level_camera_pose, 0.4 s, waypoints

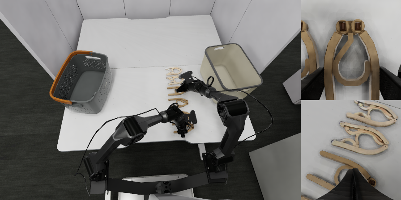R 208 904 607, -29 75 59, 90 -1 44, 0. L 197 964 339, 31 95 1, 7 -1 -100, 67. Camera 993, 0 88 48, 100 0 0
R552726402471575559590499544000 L549741335531595501507499400067

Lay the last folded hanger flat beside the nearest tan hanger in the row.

L550744334531595501507499400056
